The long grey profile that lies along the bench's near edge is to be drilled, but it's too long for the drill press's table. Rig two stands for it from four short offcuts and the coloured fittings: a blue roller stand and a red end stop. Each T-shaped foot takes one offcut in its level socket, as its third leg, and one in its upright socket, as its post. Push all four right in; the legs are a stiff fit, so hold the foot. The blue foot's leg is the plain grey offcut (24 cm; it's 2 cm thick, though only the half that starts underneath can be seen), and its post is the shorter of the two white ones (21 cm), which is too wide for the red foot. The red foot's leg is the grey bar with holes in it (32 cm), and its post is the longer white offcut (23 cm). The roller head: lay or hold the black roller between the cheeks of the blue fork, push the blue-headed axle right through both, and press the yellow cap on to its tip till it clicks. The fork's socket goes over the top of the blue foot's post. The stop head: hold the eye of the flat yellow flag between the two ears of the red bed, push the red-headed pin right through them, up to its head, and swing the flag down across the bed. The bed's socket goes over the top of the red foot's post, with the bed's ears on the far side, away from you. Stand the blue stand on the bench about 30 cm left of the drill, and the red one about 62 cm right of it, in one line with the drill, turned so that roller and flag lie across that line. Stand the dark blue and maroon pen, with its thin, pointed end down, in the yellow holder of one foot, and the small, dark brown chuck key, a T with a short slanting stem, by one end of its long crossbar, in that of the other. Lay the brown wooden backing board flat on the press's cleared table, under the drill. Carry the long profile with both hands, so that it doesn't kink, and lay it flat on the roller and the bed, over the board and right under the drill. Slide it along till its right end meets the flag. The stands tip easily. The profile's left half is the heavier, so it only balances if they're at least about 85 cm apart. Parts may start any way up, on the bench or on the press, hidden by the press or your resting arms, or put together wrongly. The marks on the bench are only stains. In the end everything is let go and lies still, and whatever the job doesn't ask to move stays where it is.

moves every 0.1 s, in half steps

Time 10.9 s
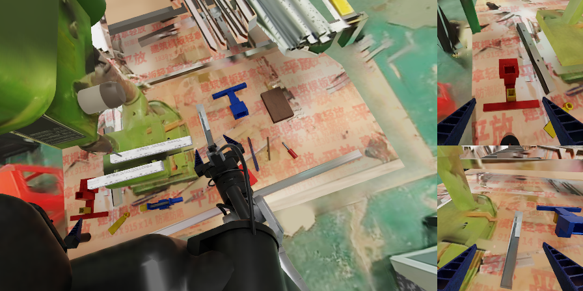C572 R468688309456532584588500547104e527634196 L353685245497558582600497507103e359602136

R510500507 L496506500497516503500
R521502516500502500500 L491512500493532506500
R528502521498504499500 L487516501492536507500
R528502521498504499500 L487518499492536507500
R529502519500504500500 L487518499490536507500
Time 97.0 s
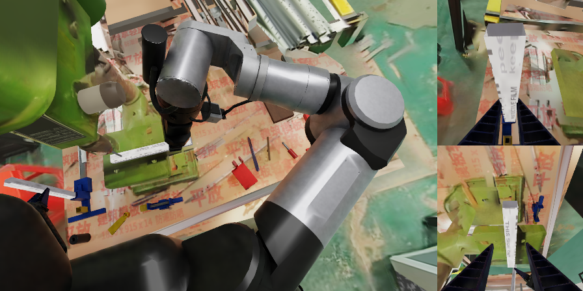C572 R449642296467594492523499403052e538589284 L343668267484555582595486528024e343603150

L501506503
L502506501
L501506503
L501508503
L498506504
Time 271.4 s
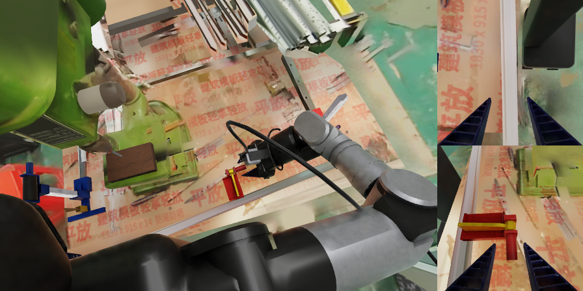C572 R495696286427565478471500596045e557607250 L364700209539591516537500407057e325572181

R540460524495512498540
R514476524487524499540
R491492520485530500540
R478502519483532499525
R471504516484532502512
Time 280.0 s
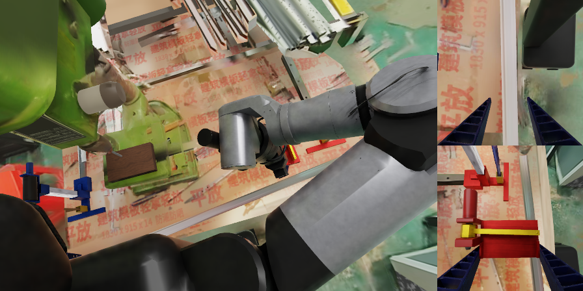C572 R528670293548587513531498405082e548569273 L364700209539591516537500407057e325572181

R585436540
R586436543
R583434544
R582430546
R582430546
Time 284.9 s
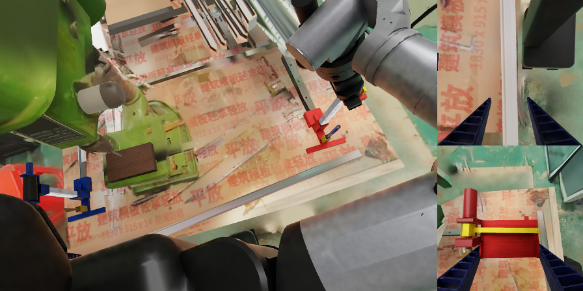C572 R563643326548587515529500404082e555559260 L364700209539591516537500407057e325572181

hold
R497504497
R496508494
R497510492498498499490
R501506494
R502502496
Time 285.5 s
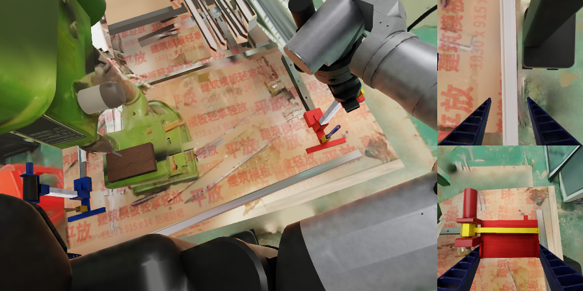C572 R562644325548587514529500404082e555559259 L364700209539591516537500407057e325572181

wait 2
R503504499
R503508499
R503506499
R501504498
R499504497
R498504499
R498504499
R499504497
R499504497
R499504497
R499504497
R499504497
R498504499
R498504499
R498510499
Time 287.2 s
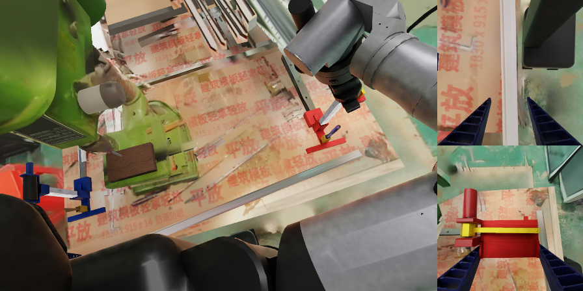C572 R563644325548586515529500404082e555559259 L364700209539591516537500407057e325572181

R499516497
R500500500
R500500500500500500490
hold
hold
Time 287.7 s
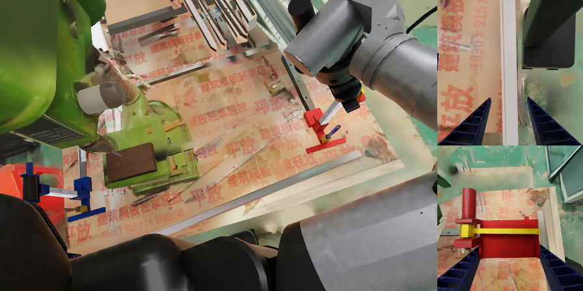C572 R563645326548586515529501404082e555559259 L364700209539591516537500407057e325572181

R500494500
R500486500
R500486500
R500490504
R500494504
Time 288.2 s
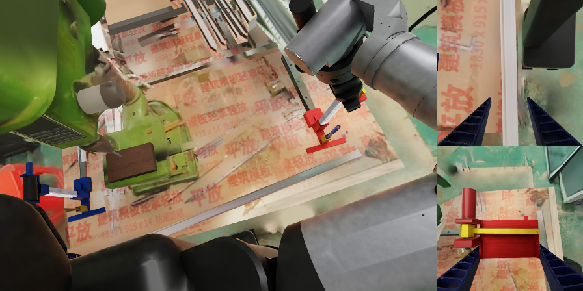C572 R563644325548586515529500404082e555559259 L364700209539591516537500407057e325572181

R499496502
R499496502
R501494503
R501494503
R501494503
R501494503
R501494503
R501494503
R501496503
hold
R499504502
R499508502497500501490
R499508502
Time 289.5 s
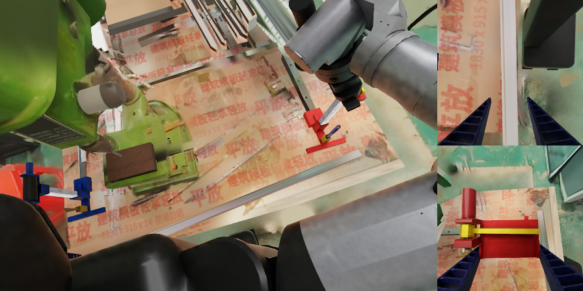C572 R563643326548587515529500404082e555559260 L364700209539591516537500407057e325572181

R501504498
hold
hold
R501508498
R501514498
R500512500
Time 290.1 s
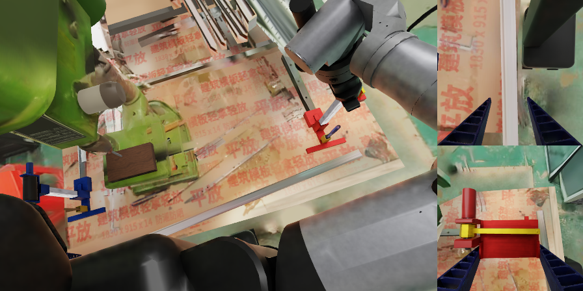C572 R563644326548586515529500404082e555559260 L364700209539591516537500407057e325572181

R498516499
R500500500500500500490
R500500500
R498500499
hold
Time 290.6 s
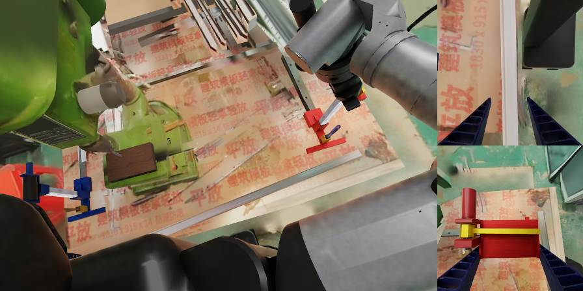C572 R563644326548586515529501404082e555559260 L364700209539591516537500407057e325572181

R500494500
R500486500
R500488500
R499496502
hold
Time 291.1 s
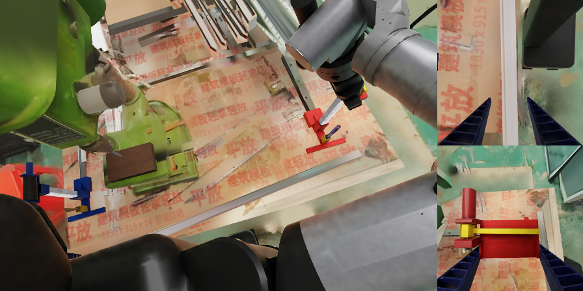C572 R563643326548586515529500404082e555559260 L364700209539591516537500407057e325572181

hold
R499504497
R497508492
R499510488498498499490
R501506492
hold
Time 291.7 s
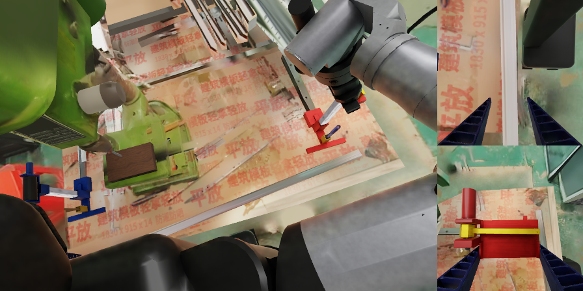C572 R563644324548587514529500404082e555559259 L364700209539591516537500407057e325572181

hold
hold
R504502502
R504504502
R502504501
hold
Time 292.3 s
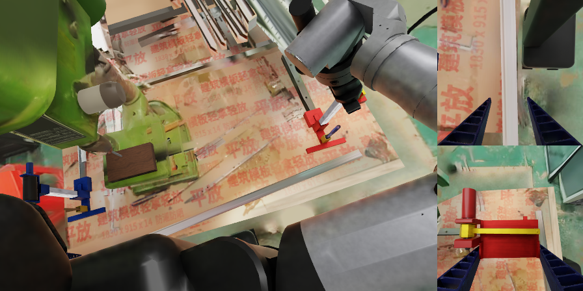C572 R563645325548586515530499405082e555559259 L364700209539591516537500407057e325572181

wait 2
R500506500
R500512500
R501510498
R500510500
R500512500
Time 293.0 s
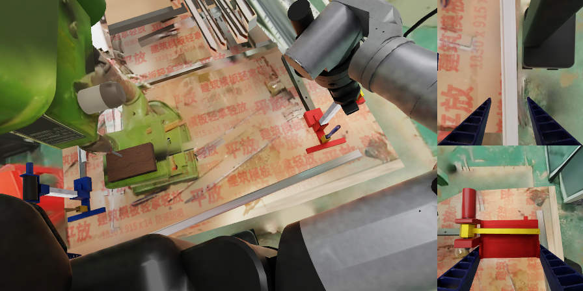C572 R563647325548586515530500405082e555560260 L364700209539591516537500407057e325572181

R500510500
R501510498
R500512500
R501510498
R500510500
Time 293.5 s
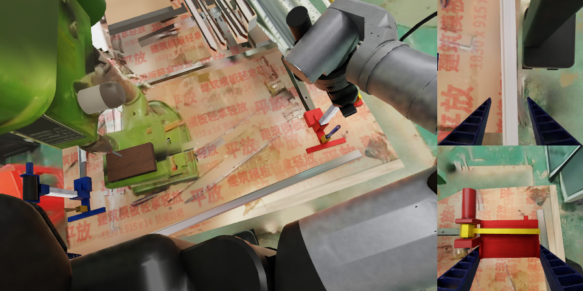C572 R563650325548586515530500405082e555560260 L364700209539591516537500407057e325572181

R500512500
R500510500
R500510500
R500512500
R501510498
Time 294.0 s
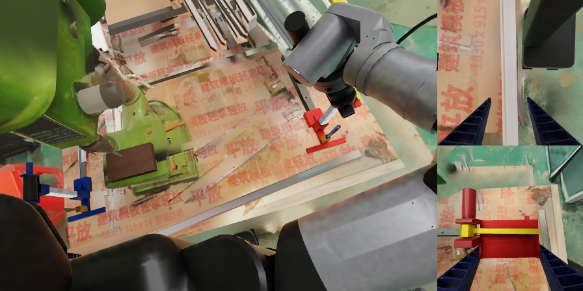C572 R563651325549586515530500405082e555561261 L364700209539591516537500407057e325572181

R500500500
R500500500500500500490
hold
hold
hold
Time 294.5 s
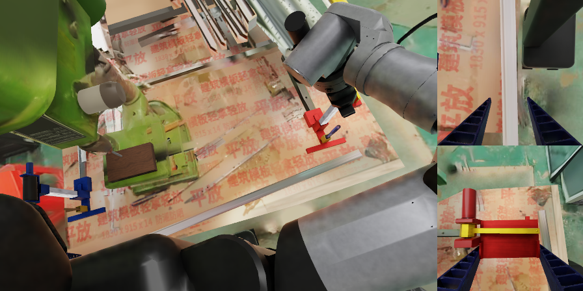C572 R563651325549586515530500405082e555561261 L364700209539591516537500407057e325572181

hold
R501502498500500500522
R500502500500500500522
R498500499500500500518
hold
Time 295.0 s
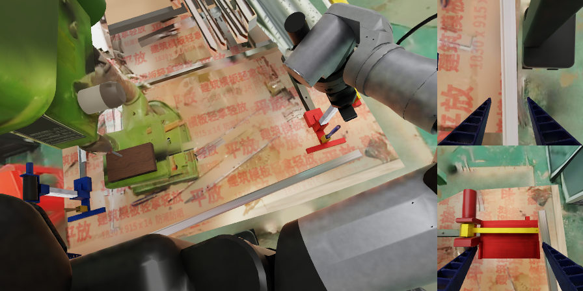C572 R563652325549586516530501405102e555560261 L364700209539591516537500407057e325572181

hold
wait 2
R483470494
R466440487
R455442488501490503500
R455458484501480503500
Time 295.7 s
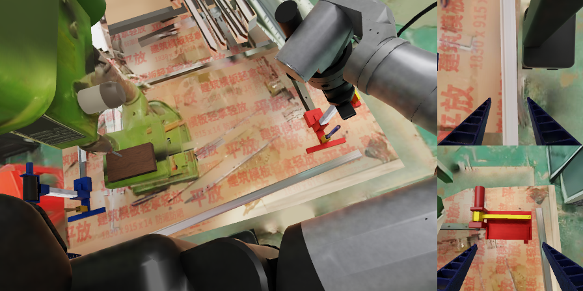C572 R557642323548586518534500406103e556558257 L364700209539591516537500407057e325572181

R464492477501470503500
R471518476501464503500
R477530472499462502500
R476530471499462502500
R476532470499462502500
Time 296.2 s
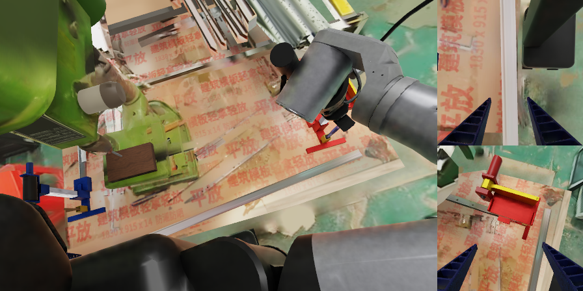C572 R550646317538586533563503422103e559555247 L364700209539591516537500407057e325572181

R476532470499462502500
R478532470498462504500
R478532470498462504500
R479530469499464502500
R477530468499462502500e493478471
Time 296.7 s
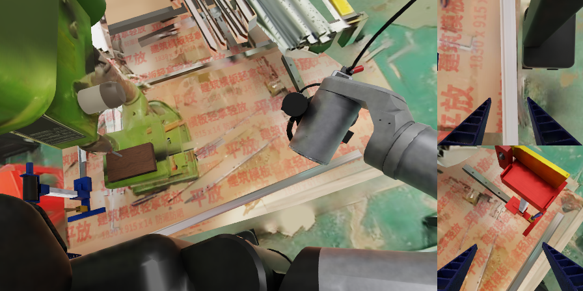C572 R544653311522587545586504449103e560553237 L364700209539591516537500407057e325572181

R478530470499462502500e492476474
R480528471499462502500
R480528471498464504460
R482528472499464502460
R483526475499464502469
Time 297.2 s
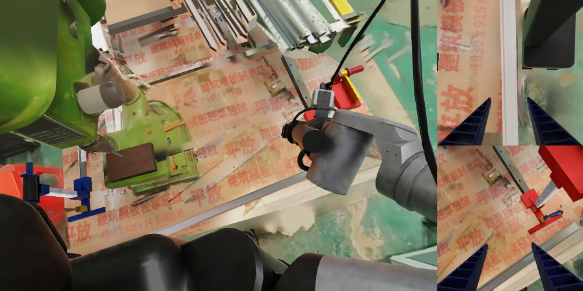C572 R538660304503587550598506483065e559549232 L364700209539591516537500407057e325572181

R481526474498464504488e489480504
R485522476499464502500e488480512
R485522476500462500500
R485520480500462500500
R486522476499464502500
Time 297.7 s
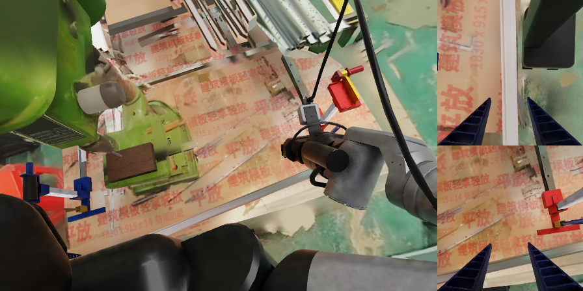C572 R533665299484586548598507519058e557546234 L364700209539591516537500407057e325572181

R485520480499464502500
R487520481500464500500
R486518483500462500500
R487518481499462502500
R487518481500462500500
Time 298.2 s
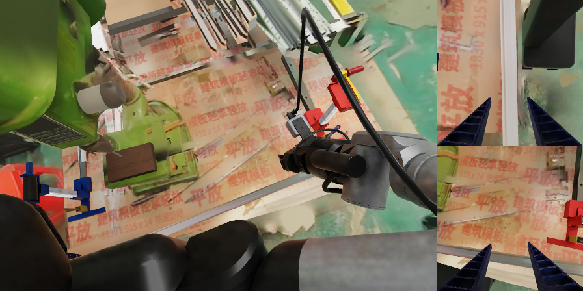C572 R528670293468586539585508552058e555545242 L364700209539591516537500407057e325572181

R487518481500464500500
R484518482501464503500
R486520483501462503500
R488522482501462503500
R488524482503462503500
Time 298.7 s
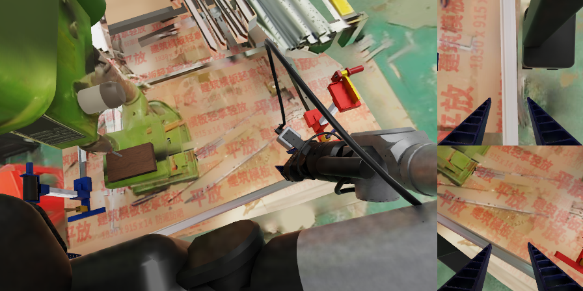C572 R524675288454585526561509578058e556549249 L364700209539591516537500407057e325572181

R489526480503464503500
R489528480503464503500
R489530480504462506500
R489530480503464508500
R492534479504464506500
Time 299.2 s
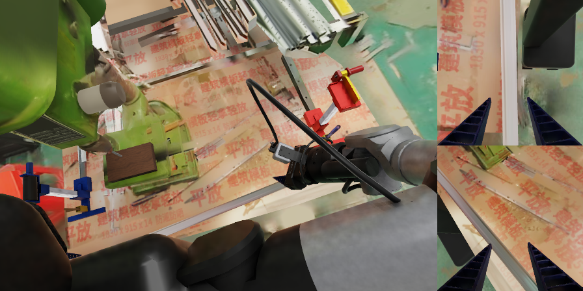C572 R521682283444582512534509594058e558558253 L364700209539591516537500407057e325572181

R493536477504464506500
R493536477503464508500
R495538476504464511500
R497540477504464511500
R499542473505466509500
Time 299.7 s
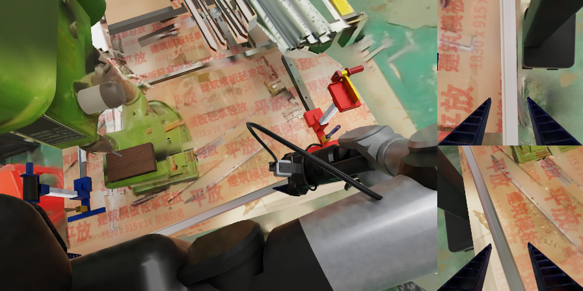C572 R519692275436576493496505600058e559572258 L364700209539591516537500407057e325572181

R499524487502480505500
R499522487500484504500
R498526486504478506500
R497526483503478508500
R501514492501488503500
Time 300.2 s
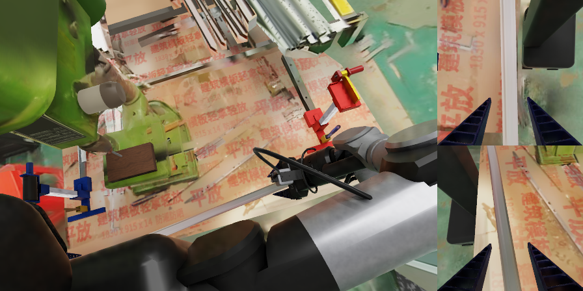C572 R518698272434573483477503597058e559581260 L364700209539591516537500407057e325572181

R501512494501490503500
R497514492501488503500
R497514492501490503500
R499512493501490503500
R500512491501488503500
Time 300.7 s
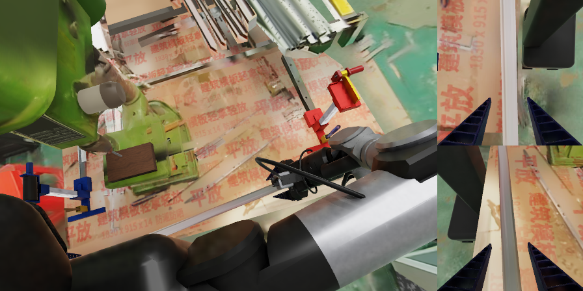C572 R518701270434572477468501595058e558585262 L364700209539591516537500407057e325572181

R499512493500488504500
R498508495501492503500
R501504498
hold
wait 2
R483518494 L509524504
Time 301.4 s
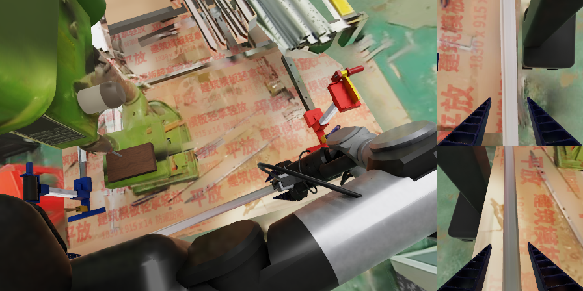C572 R517703269435571474463500593058e557588262 L364701209539591516537500407057e325573182

R466536489 L519546506
R465534486 L519544506
R476524489 L511532505
R480522491 L511528505e501536483
R481522489 L514528504e503538473
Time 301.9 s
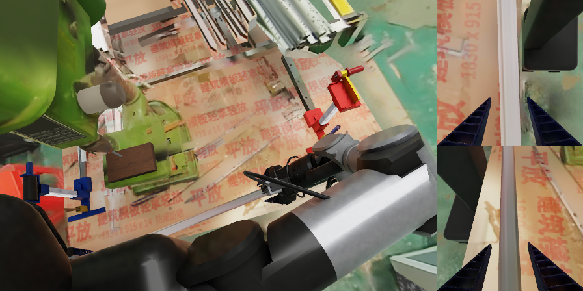C572 R511710267434571474463499593058e556593263 L368709210540590515536500407057e324582185

R488512492499500502460 L505518502499498502460
R497504497500500500460 L502506501500498500460
R500500500500502500460 L497502501499500502460
R500500500500502500472 L500502500500500500473
R500500500500500500472 L500502500500500500473
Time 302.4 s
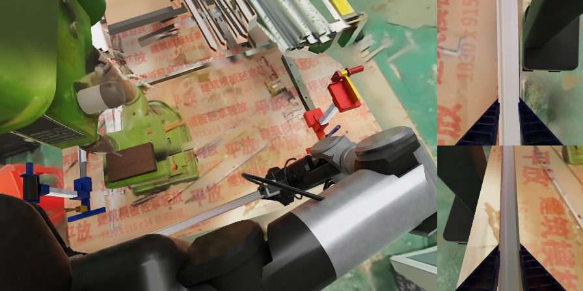C572 R509712266434571475464500593028e555595263 L368711211539591515537500407028e324585182

R500500500500500500472 L500502500500500500473
R498460499 L499462502
R498422499 L497422501
R484408502 L484408511
R475412502500502500490 L473412516500502500490
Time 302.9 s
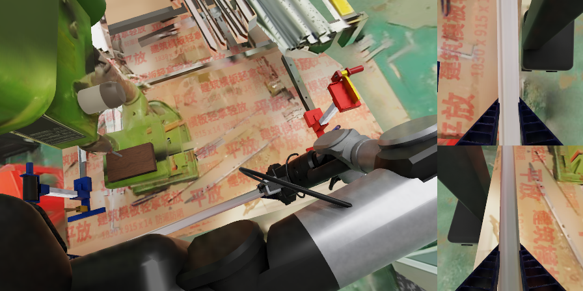C572 R508697266434571475464500593028e558581262 L367697211540591515536499407028e326571180

R464416506 L458414525
R457418507499502502490 L452414529500504500490
R455420508501502503490 L449416532
R456418511502502501490 L449420532504504502490
R454418510502502501490 L449420532
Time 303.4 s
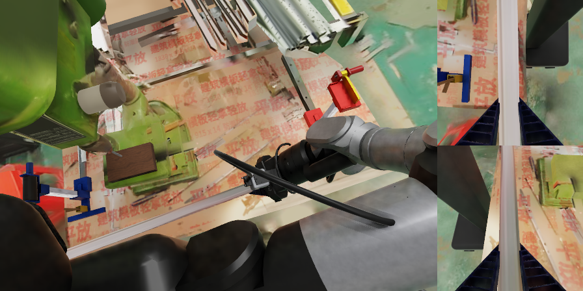C572 R498676267434571476467501594028e558563256 L355676217541590513534499406028e332554175

R454418510502504501490 L448420534501504503490
R455418508 L446420533
R454418510502502501490 L447420531502504501490
R455416508 L448420529
R455416508502502501490e481446474 L449418532504504502490e514476502
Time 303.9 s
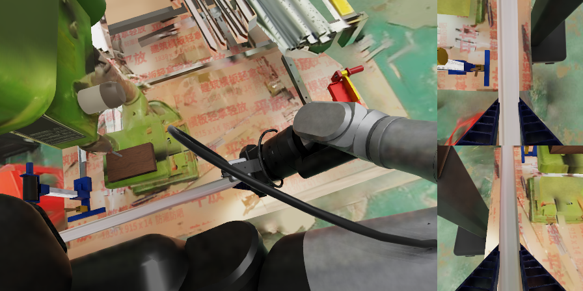C572 R488657269433571478470501595028e557551249 L344657223541590512531498405028e337547171

R455418508e478446475 L447418531e510480507
R454420504499502502490 L448420527499504502490
R473452501 L468452518
R490484502 L487486509
hold
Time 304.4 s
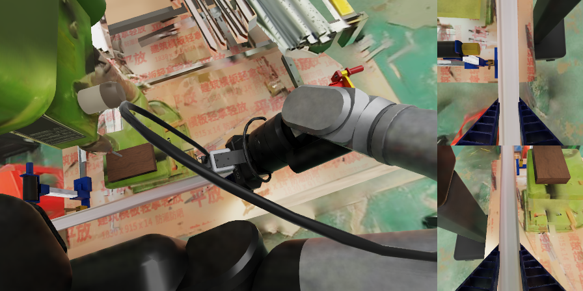C572 R480642271432571480472500596028e553543244 L335642228541591511528499404028e338545172

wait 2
R490498526 L489500530
R483498554 L483500558
R482498569 L481498572
R483498567 L481498571
R481498566 L482496569
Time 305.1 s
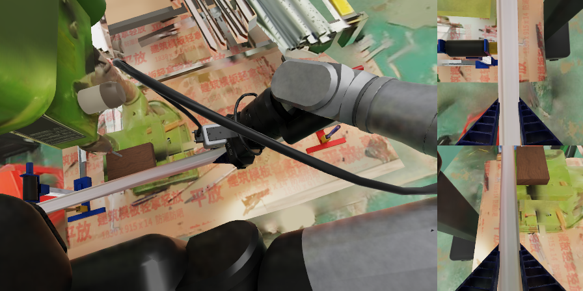C572 R476642285432571480472501596028e555552253 L331643242541591511528498404028e331554179

R482498560 L483496562
R487498543 L488496547
R492500533 L490496537
R491502531 L492498533
R491500529 L492498533
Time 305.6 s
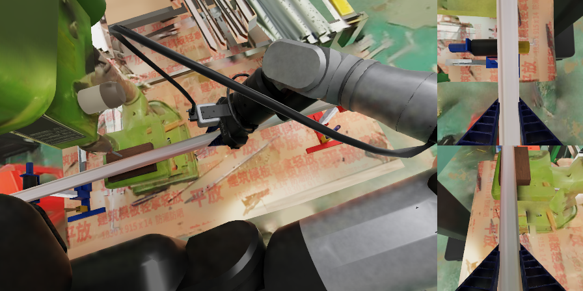C572 R473642295432571480472501596028e555561260 L328643252541591511528499404028e326563186

R494500524 L494498528
R495500520 L495498522
R498500510 L496496514
R498504504 L499500508
R500508500 L500506504
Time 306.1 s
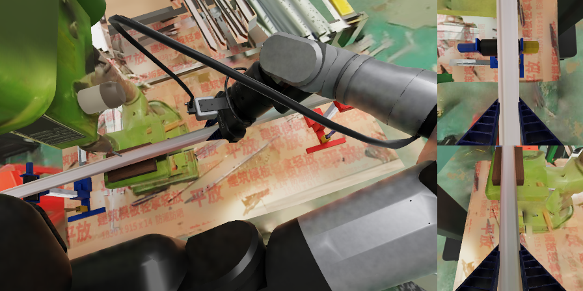C572 R473643298432570480472500596028e555564263 L327643255541591511528499404028e325566189

R500510500 L500510504
R500512500 L501510503
R500512500 L501510503
R500512500 L501510503
R501508498 L501506503
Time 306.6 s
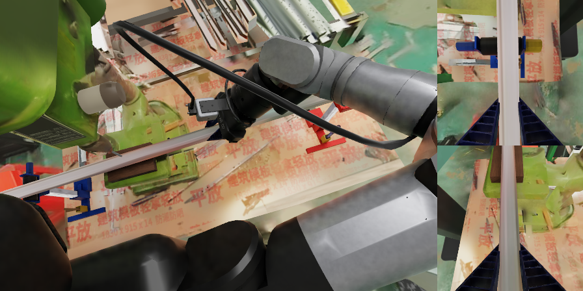C572 R473645299432571480472500596028e555565263 L327646256541591511528499404028e325567190

R499504497
hold
hold
R507502499 L507500503
R513502501 L514500504
R511502500 L510500502
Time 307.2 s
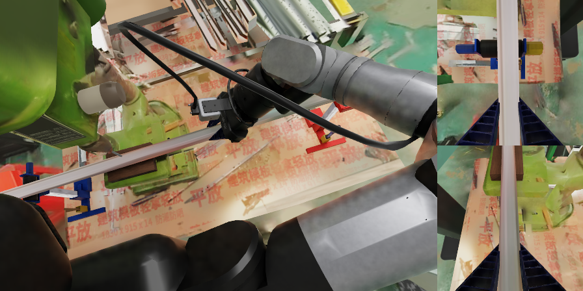C572 R474645299432571480472500596028e555565263 L328646256541591511528499404028e325567190

R509502500 L508498501
R511502500 L512498503
R511502500 L512498503
R507502499 L507498503
R507502499 L507498503
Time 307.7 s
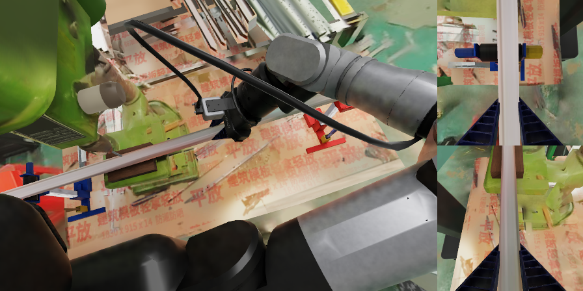C572 R476645299432571480472500596028e555565263 L330646257541591511528499404028e325567190

R509504500 L509500504
R509504500 L509500504
R507504499 L506500501
R505504498
R503502497
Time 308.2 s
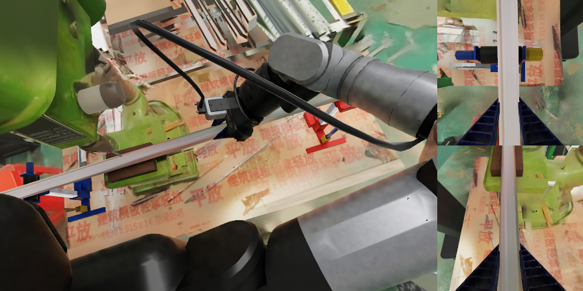C572 R477646300432570480472499596028e555565263 L331646257540591511528499404028e325567190

R502502496
R502502496
R503502497
R503502497
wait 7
R498500499500500500532 L499500502500500500533
R498500499500500500532 L499500502500500500533
R499500502502502501526 L500500500500500500527
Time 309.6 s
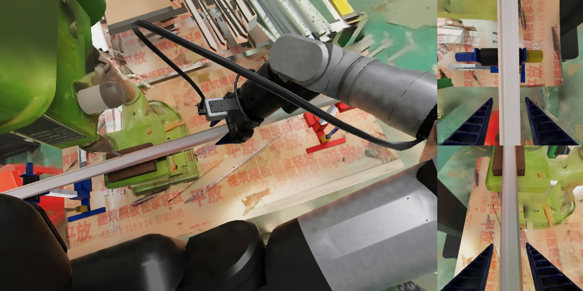C572 R477646299432570479471500596055e555565263 L332646257541591511528499404055e325567190

R500500504503502499507 L498500499500500500508
R498500505
R497498507
R497496507
R516476514 L490486498
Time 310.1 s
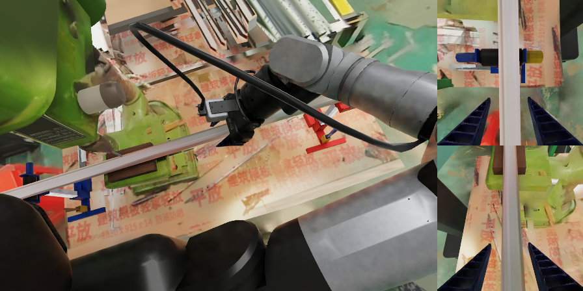C572 R478646298433571479472501596059e555563261 L332646257541590511528499404059e325567189

R538454519 L485474495
R543450502 L483464499
R538454478 L484464497
R523476478 L489478500
R507498466 L492482499
